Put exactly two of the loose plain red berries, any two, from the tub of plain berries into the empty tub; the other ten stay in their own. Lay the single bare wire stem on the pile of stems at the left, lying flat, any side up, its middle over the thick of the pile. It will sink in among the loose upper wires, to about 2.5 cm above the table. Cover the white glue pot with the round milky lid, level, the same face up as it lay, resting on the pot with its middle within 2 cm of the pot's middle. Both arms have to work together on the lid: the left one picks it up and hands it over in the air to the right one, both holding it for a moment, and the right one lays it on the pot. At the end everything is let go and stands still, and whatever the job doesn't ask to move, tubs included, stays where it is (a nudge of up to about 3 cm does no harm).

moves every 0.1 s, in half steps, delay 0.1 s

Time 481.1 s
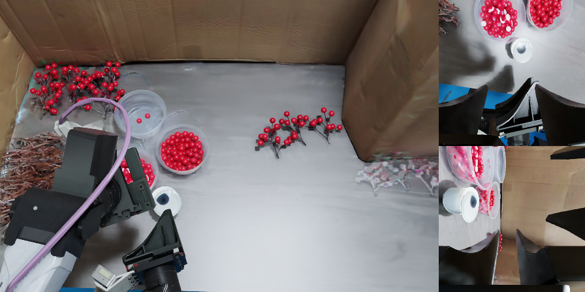C566 R481687305468516593495401516026 L467675307506589546594479528076

hold
hold
hold
hold
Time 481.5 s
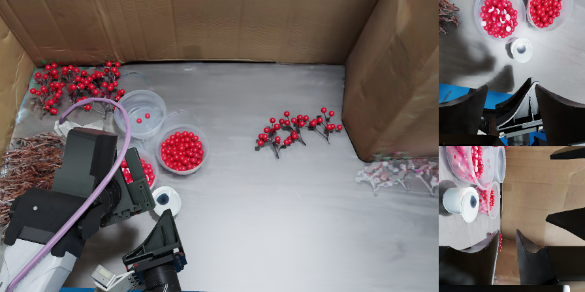C566 R481687305468516593495401515026 L467675307506589546594479528076

hold
hold
hold
hold
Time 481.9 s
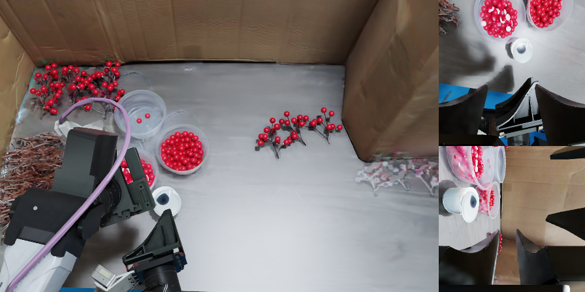C566 R481687305468516593495401515026 L467675307506589546594479528076

done
